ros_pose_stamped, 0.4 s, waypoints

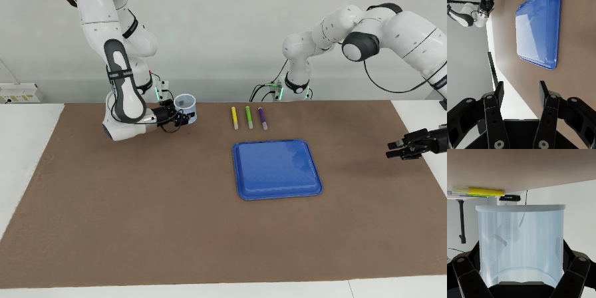R 271 -140 87, -54 81 -22, -83 -56 -2, 84. L 594 543 206, -4 -91 -40, 1 40 -92, 53. Camera 1051 -32 875, -58 3 -81, 4 100 2
right_pose: {position: {x: 0.2714, y: -0.1398, z: 0.0872}, orientation: {x: -0.692, y: 0.360, z: 0.549, w: 0.299}}
right_gripper: {position: 0.0844}
left_pose: {position: {x: 0.5937, y: 0.5432, z: 0.2059}, orientation: {x: -0.015, y: -0.837, z: 0.547, w: 0.011}}
left_gripper: {position: 0.0526}

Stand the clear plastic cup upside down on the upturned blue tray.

right_pose: {position: {x: 0.2684, y: -0.1417, z: 0.1200}, orientation: {x: -0.689, y: 0.371, z: 0.549, w: 0.294}}
right_gripper: {position: 0.0437}
left_pose: {position: {x: 0.5939, y: 0.5432, z: 0.2063}, orientation: {x: -0.016, y: -0.837, z: 0.546, w: 0.015}}
left_gripper: {position: 0.0521}
